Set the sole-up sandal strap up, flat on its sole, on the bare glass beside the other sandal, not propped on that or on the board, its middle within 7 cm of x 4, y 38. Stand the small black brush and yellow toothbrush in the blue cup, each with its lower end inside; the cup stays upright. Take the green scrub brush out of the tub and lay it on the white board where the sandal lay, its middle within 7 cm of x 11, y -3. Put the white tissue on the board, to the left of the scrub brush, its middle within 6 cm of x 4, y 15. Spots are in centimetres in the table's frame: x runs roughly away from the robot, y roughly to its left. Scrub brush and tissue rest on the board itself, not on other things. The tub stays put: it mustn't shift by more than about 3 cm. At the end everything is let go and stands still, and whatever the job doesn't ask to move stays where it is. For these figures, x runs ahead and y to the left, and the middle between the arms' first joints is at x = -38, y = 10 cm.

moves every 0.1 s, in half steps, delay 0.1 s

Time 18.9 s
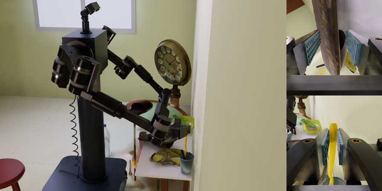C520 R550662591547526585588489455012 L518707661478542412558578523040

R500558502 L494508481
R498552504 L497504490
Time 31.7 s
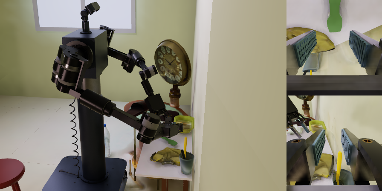C520 R539656586546526585589489455026 L532695657541577451580495560052

L485452524
L499488508
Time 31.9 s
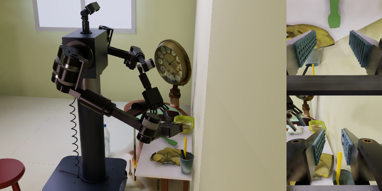C520 R539656586546526585589489455026 L529687661542577451580494559052

hold
hold
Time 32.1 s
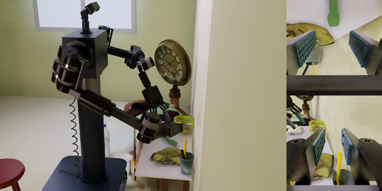C520 R539656586546526585589489455026 L529686661542577451580494559052

hold
hold
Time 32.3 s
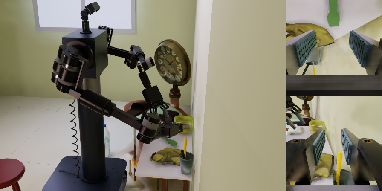C520 R539656586546526585589489455026 L529686661542577451580494559052

hold
hold
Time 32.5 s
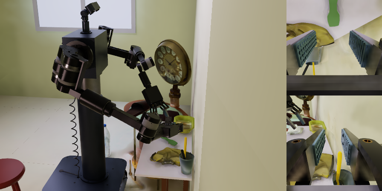C520 R539656586546526585589489455026 L529686661542577451580494559052

hold
hold
